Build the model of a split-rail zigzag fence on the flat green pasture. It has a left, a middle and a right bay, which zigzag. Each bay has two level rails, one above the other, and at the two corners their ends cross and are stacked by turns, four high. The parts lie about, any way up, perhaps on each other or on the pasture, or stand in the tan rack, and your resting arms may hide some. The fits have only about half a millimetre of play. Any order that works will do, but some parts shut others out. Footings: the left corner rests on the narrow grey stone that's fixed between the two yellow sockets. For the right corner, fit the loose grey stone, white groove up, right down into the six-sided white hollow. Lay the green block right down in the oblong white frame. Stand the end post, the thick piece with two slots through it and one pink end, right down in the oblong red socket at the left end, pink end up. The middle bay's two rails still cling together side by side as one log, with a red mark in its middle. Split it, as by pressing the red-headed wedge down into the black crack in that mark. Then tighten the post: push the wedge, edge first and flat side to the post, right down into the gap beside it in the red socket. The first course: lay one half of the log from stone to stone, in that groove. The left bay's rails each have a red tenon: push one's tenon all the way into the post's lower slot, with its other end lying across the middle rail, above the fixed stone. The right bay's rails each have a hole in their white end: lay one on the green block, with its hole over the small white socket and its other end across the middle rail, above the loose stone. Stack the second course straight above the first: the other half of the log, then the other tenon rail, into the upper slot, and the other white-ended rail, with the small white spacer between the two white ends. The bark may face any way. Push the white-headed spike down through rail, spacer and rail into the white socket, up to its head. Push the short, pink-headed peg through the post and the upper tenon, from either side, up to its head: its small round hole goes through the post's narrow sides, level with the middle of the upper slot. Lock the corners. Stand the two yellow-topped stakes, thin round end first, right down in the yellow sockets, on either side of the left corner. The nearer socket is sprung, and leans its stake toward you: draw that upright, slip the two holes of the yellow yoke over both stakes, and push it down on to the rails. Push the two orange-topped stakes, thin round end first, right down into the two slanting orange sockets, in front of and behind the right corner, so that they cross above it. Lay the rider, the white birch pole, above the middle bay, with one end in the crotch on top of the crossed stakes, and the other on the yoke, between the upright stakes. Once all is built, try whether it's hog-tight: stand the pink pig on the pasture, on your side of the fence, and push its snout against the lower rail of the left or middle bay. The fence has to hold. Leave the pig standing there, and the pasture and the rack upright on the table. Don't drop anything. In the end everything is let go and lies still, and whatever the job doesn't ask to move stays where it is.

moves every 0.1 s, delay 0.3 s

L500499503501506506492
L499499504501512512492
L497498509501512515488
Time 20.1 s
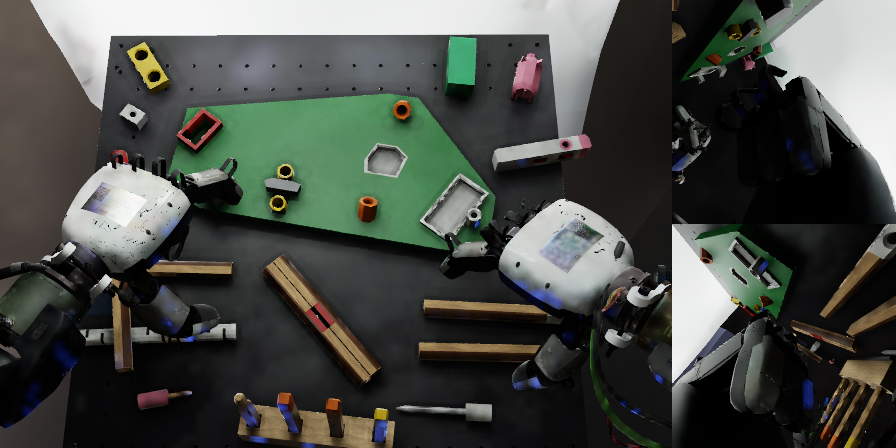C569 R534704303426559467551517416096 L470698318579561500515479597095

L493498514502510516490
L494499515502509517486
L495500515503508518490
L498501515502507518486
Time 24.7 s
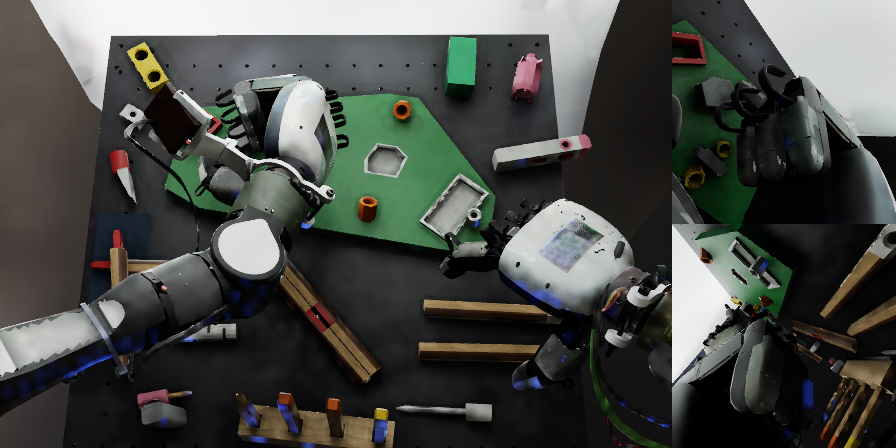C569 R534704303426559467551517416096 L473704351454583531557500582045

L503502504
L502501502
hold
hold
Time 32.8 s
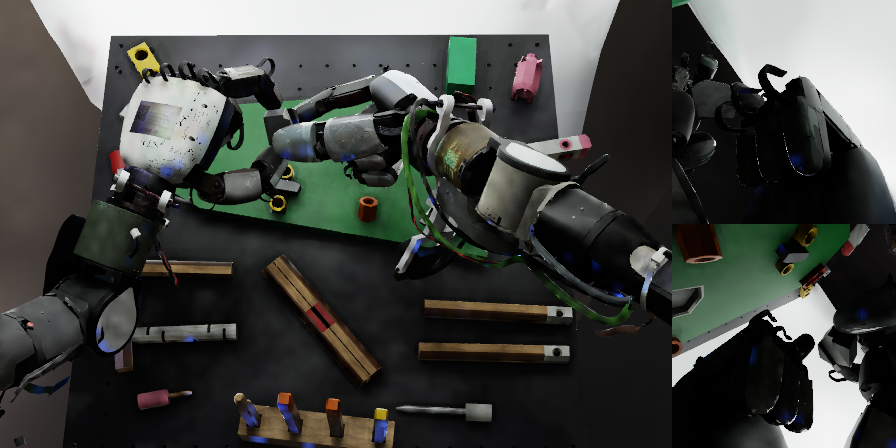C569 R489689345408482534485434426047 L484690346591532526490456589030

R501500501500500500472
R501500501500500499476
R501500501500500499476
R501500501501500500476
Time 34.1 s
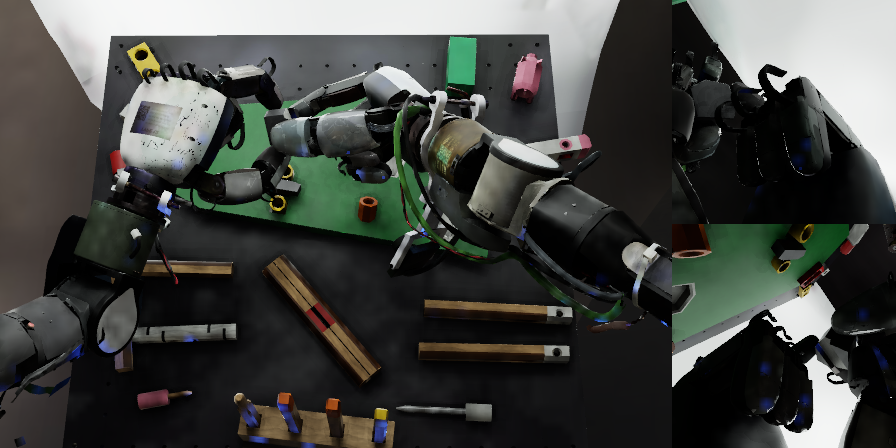C569 R488689346408482534485435426029 L484690346591531526490456589032

L500499500500500500505
L500499500500500500505
L500500500
L496501500
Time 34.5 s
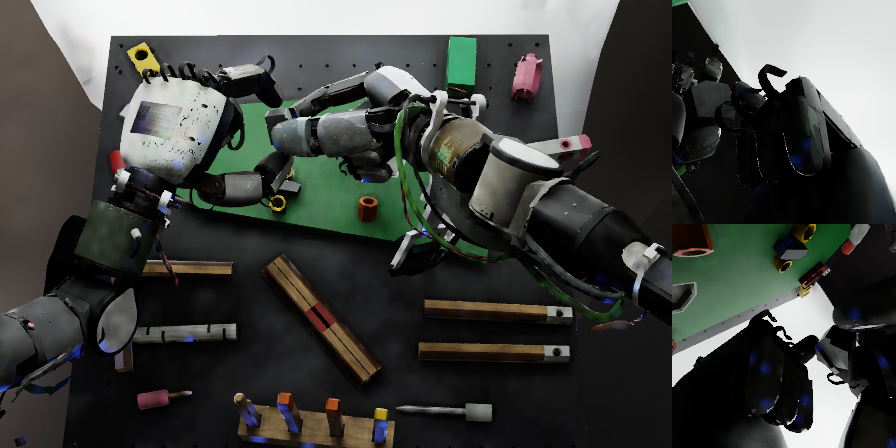C569 R488689346408483534485435426029 L484690346591531526490457589039

L491501500
L488501499
L486502500
L487501500
L488500500
L489500500
L489501500
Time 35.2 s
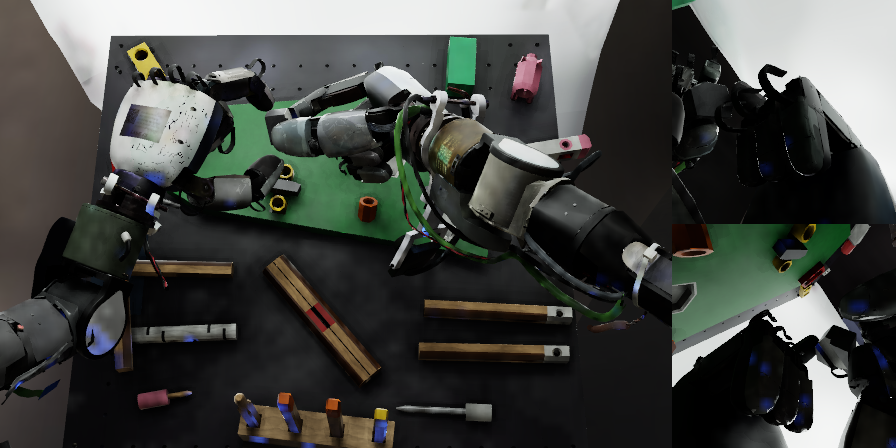C569 R488689346408482534485435426029 L482691346592531525490457590040

L491501501
L494500501
L497499501
L498500500
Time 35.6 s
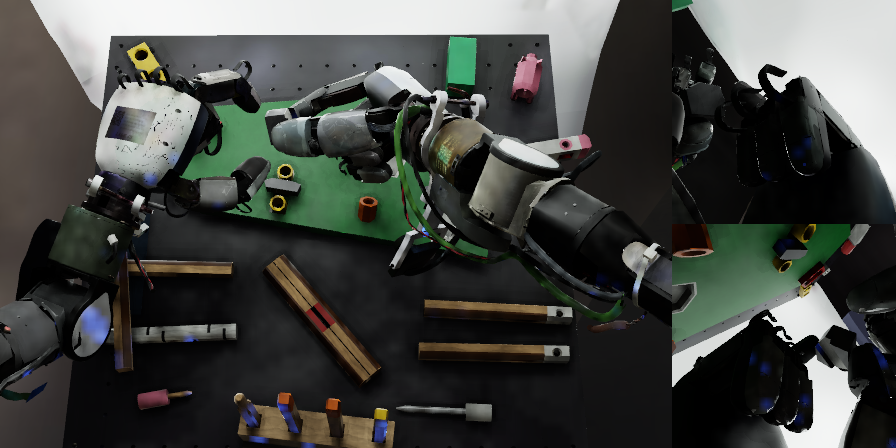C569 R488689346408482534485435426029 L479691345592531525490457590040

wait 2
R503499500502497493490 L496499500497498506500
R506499501504495485490 L494497501493496513500
R508497504505495483490 L494494500491496515500
R508498504505495483490 L495491500492497514500
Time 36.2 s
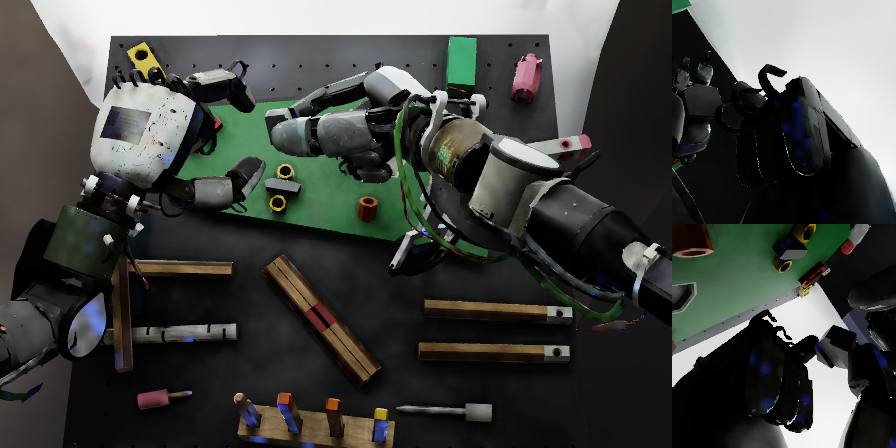C569 R488689345407484533484436425029 L477692346590534526490457590040

R509502503505495483490 L493494500492499515496
R510505503505494483490 L493496500492501515500
R510507503505494483490 L492498500493503515500
R511508504505494483490 L491499500493504515500
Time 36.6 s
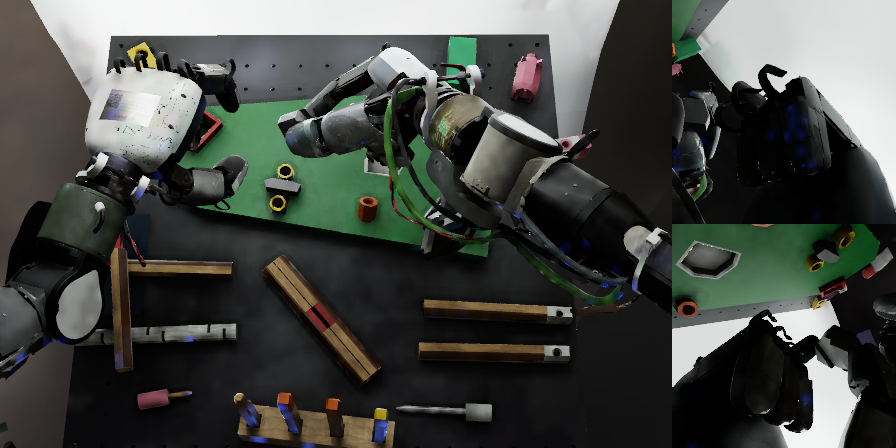C569 R492690346403506525476446420029 L473692346578557526494465593040

R512510503505494482490 L489501501493505515500
R512510503505494482490 L489501502493506514500
R512511503505494482490 L487502503494507514500
R511511503505494483490 L487503503494509514500
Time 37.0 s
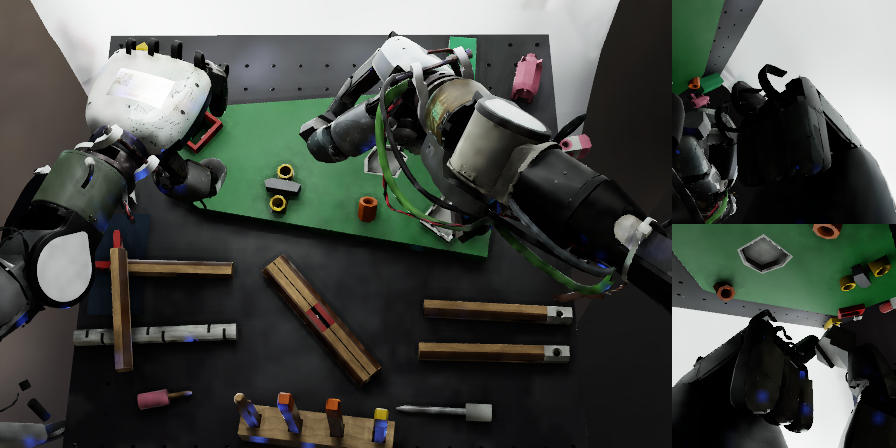C569 R497694347406529517471458414029 L469694346562576517506474596040

R511513502505493482490 L486505503495510514494
R511514502505493482490 L487506504496510513494
R510514502505494482490 L493505503496509509500
R510515501505494482490 L498502502495508504500
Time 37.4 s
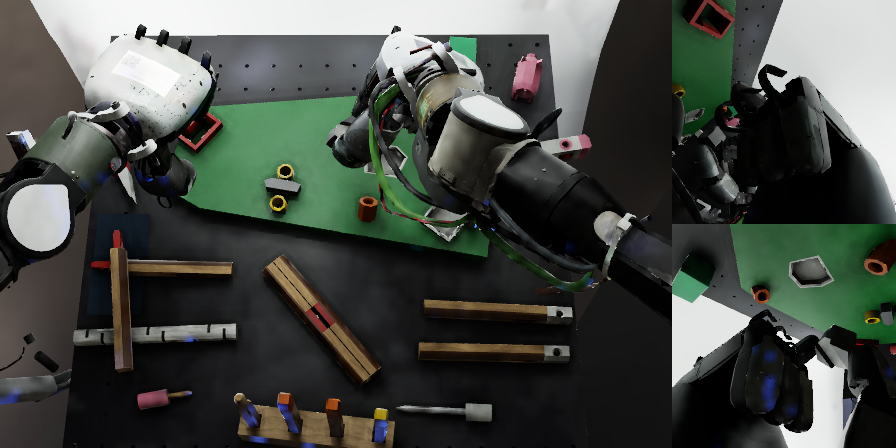C569 R503698348415552512470472409029 L462695347544590505521484596040

R508515501505493483490 L494504502496511507500
R507514500505493483490 L488507503498514511500
R505513500504494485490 L487509503498515510495
R503512499503495486490 L488509502498516509495
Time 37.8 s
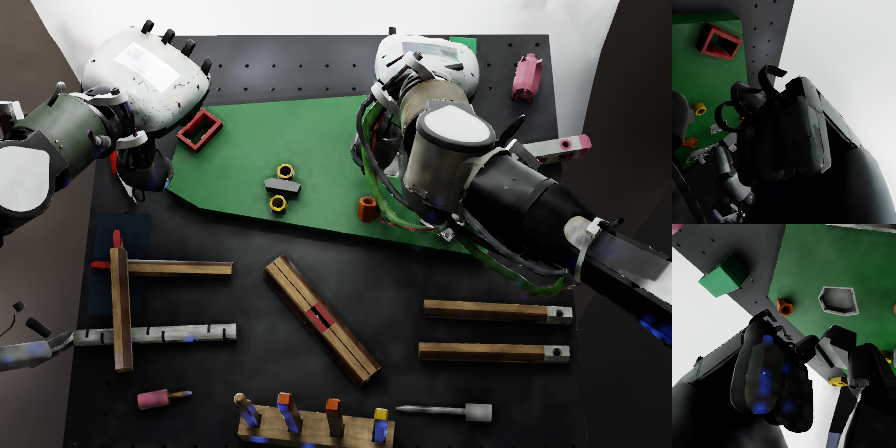C569 R508703349430571509473486405029 L458698347532595495536493593036

R501510499503496489490 L488510502499517508495
R500507500502497492490 L488510502500518508500
R500504500501498496490 L489512501501518507500
L489512501502518506500
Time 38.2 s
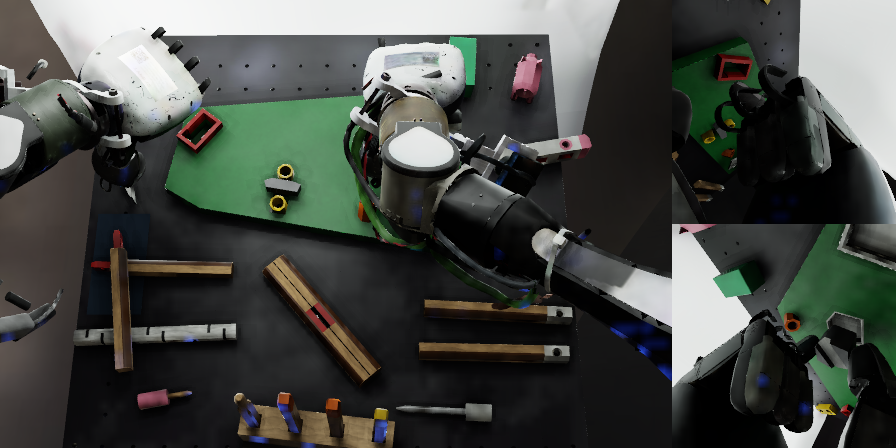C569 R511708349445583508479496402029 L452700349514598490556500583032

L489512500503518505500
L489512500504518504500
L490512500505518503500
L491512499505517503500
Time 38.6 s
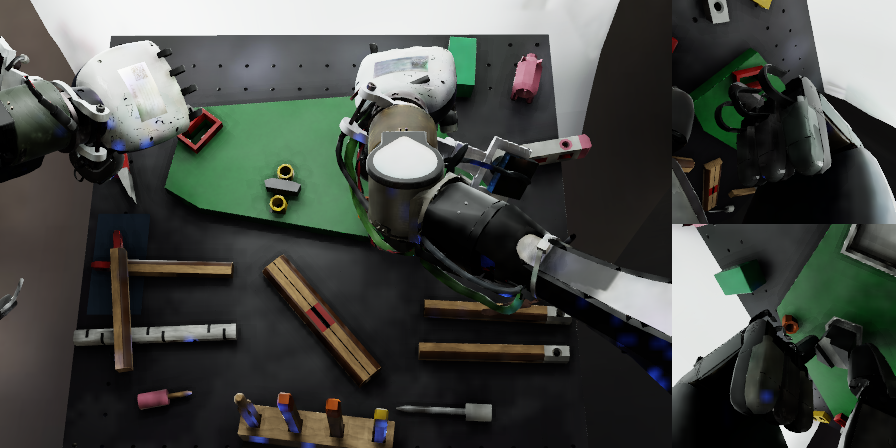C569 R511709349450586508481498402029 L448703350503600492573504568030

L495510498502510502500
L497508499503509501500
L499507501505511500500
L497508499505512500500
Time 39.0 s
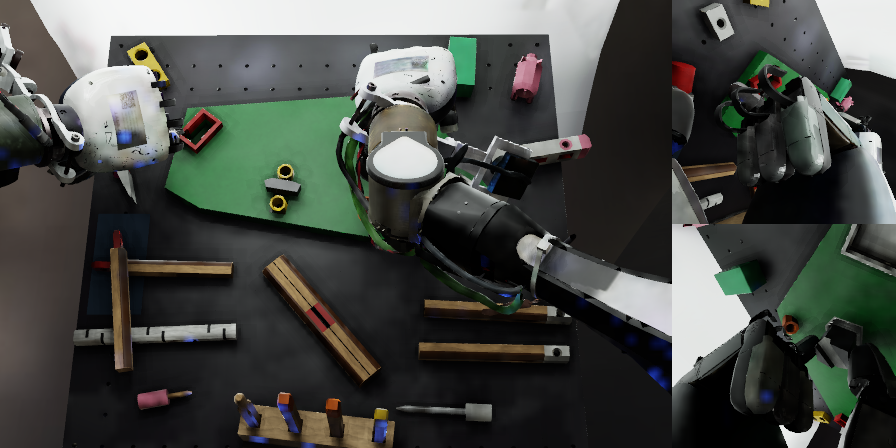C569 R511709349450586508481498402029 L443707351496600501588503547030

L496509499506512501500
L497510499506512501500
L498510498505511500500
L500507498502506500500
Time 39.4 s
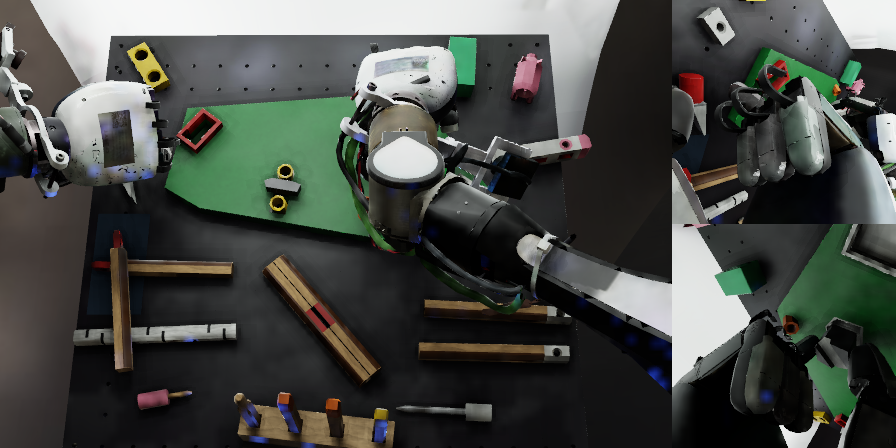C569 R511709349450586508481498402029 L441709351495599511594501533030

L502504499
L504502500
L504501500
L503500500
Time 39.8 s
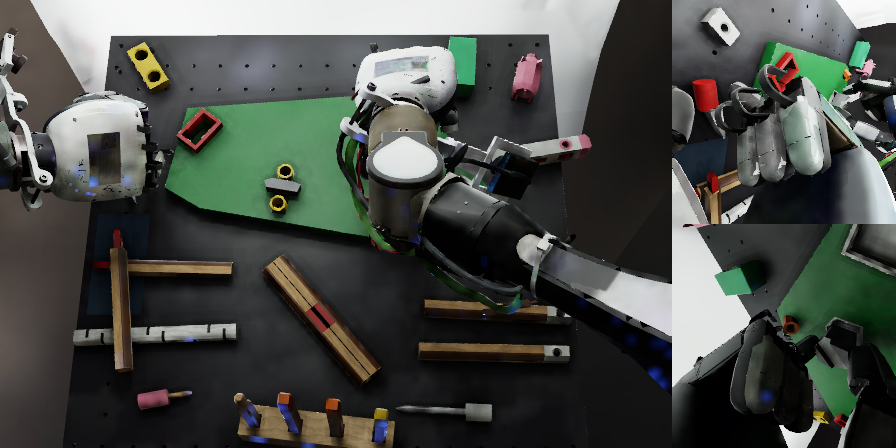C569 R511709349450586508481498402029 L439711351496598517597500522030

L503500500
L502500500
hold
hold
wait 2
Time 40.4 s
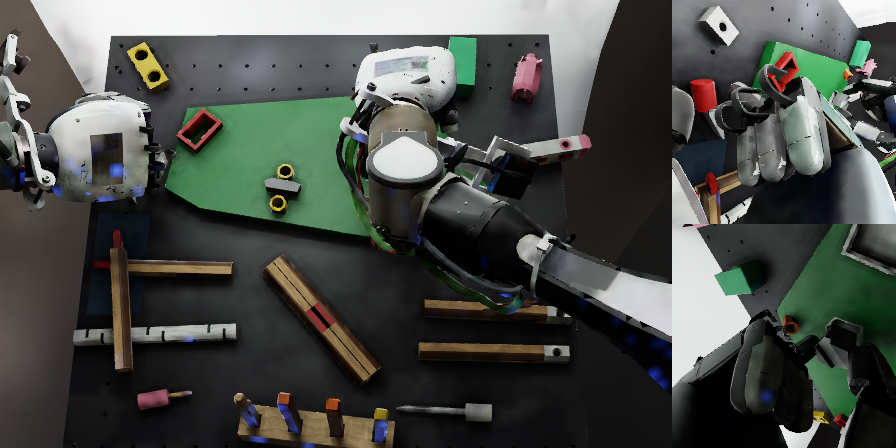C569 R511709349450586508481498402029 L440712351496598517598500522030

hold
R499503499
R498506499
R498506499
R499505500
R499505500
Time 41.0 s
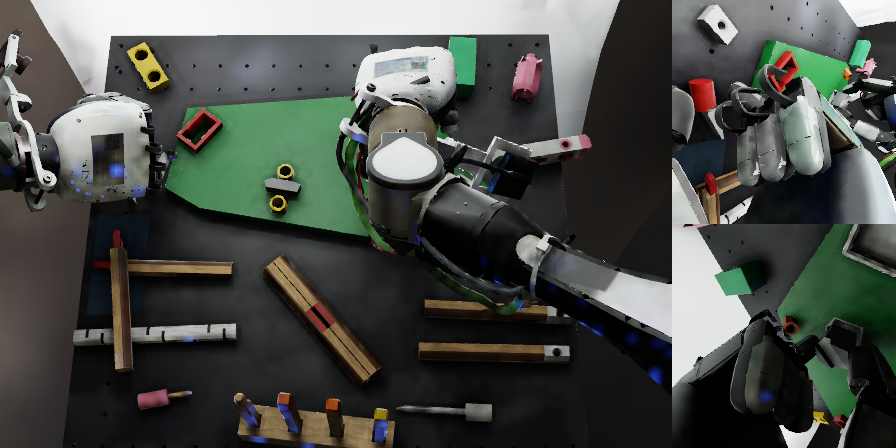C569 R511710349450586508481499402029 L440712351496599517598500522030

R500505500
R499506500
R500504500
R500503499
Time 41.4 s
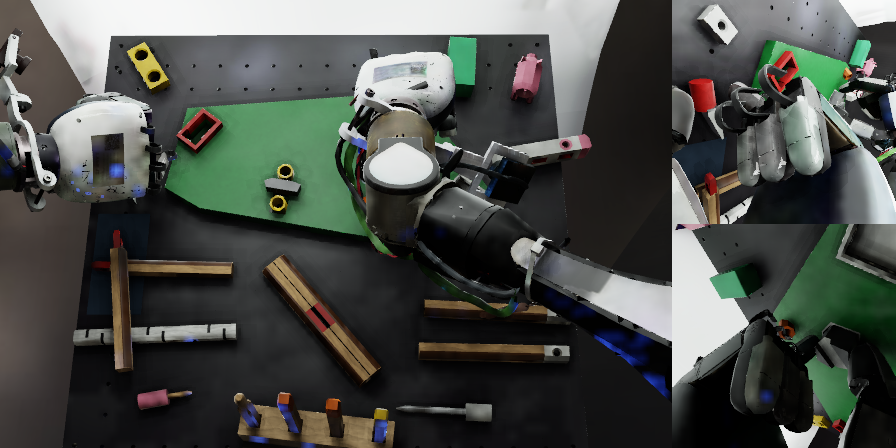C569 R511711349450586509481499402029 L440712351496599517598500522030

R500503499
R500503499
R500503499
R500503499
R500503499
R500503499
R500503499
R500503500
R500503499
R500502499
R500503499
R502502500
R503502500500499501490
R503502500
R502502500
R501502499
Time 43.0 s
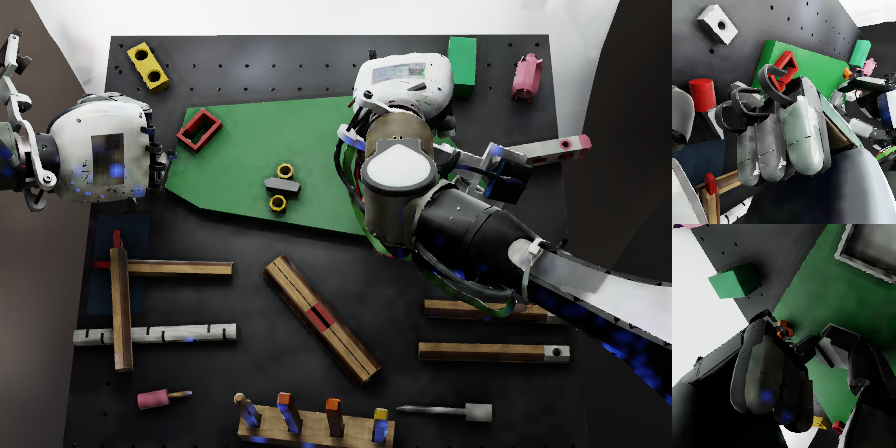C569 R511712350451586509481499402029 L440712351496599517598500522030

R501502499
R501502499
R500502499
R501502499
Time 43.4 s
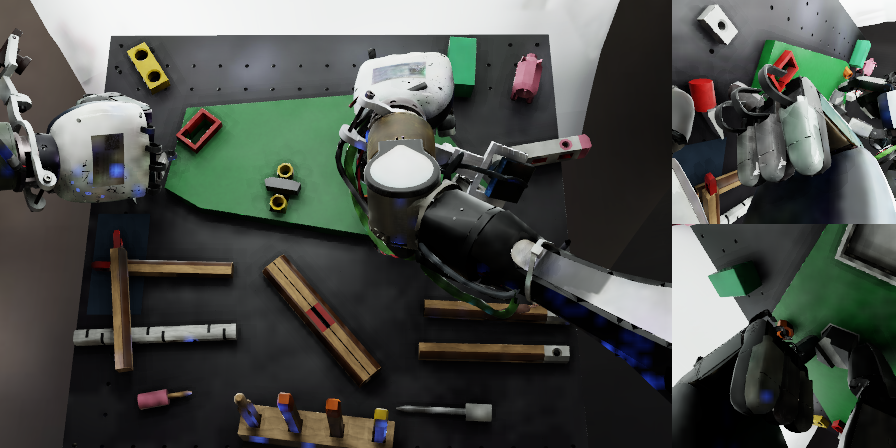C569 R511712350450586509482500402029 L440712351496599517598500522030

R501502499
R501502499
R501502499
R501502499
hold
R501502499
R500503498
R500505497
R500505497
R502504498
R502504498
R502504498
R502504498
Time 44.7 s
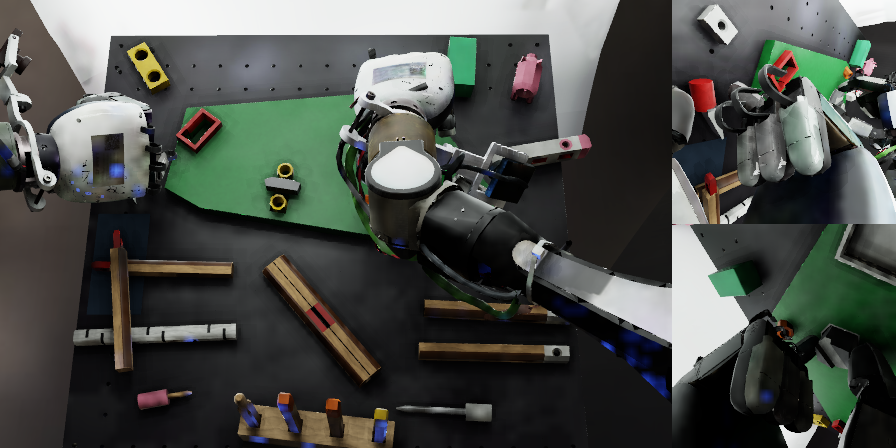C569 R511712350450586509482500402029 L440712351496599517598500522030

R502504498
R502504498
R502504498
R502504498
R502504498
R502504498
R502504498
R502504498
R501504498499499499490
R501505498
R501505498
R501504498
R501504498
R501505498
R501505498
R501505498
R501504498
R501504498
R501505498
R501505498
R501504498
R501504498
R501505498
R501505498499500500507 L500504500
R501504498 L499509500
R501502500 L499512500
R501499501500500499500 L500514500
R501499501 L502513500
R501499501 L502512500
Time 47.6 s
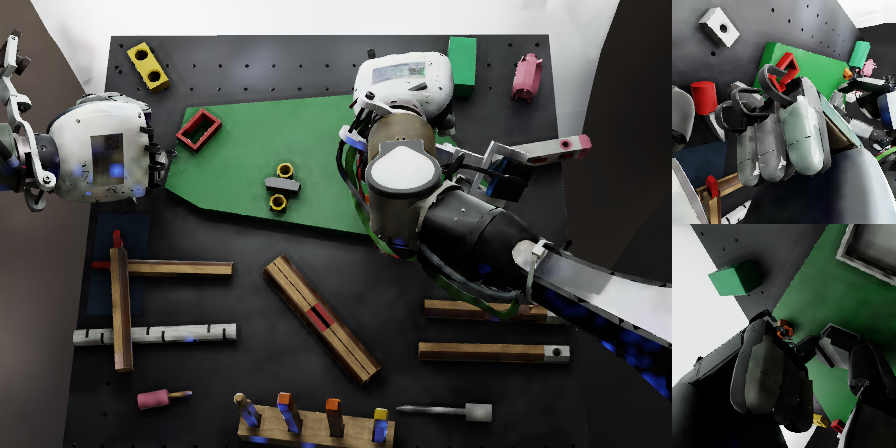C569 R511712350450586509483500402029 L440713351497598517598499522030

R501499501501500500517 L502508499500500501495
R501499501501500500517 L502506499500500501495
R501500500500500500509 L502505499500501501493
R500500499499500500507 L503504498499501500493
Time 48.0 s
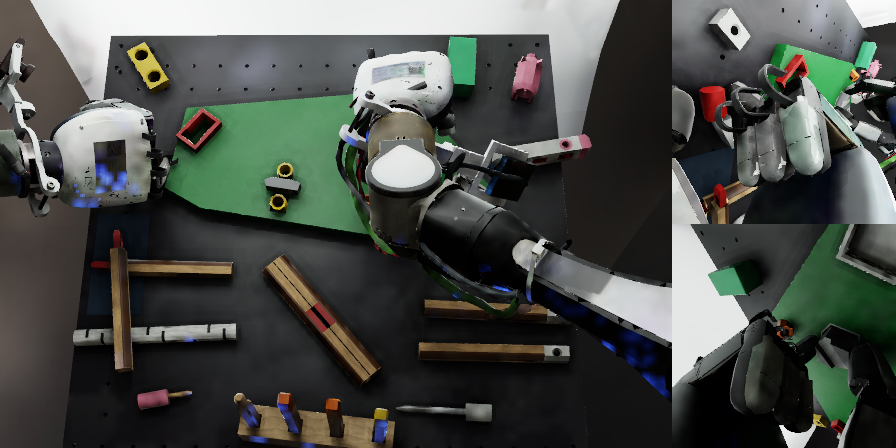C569 R511712350450586509483500401029 L440716352497598517598499522029

R501500499499501500506 L504504498499501500493
R500500499500501500505 L504504499499500500493
R500500499500500500505 L503503499499500500493
R500500499500500499505 L504502499500501500494
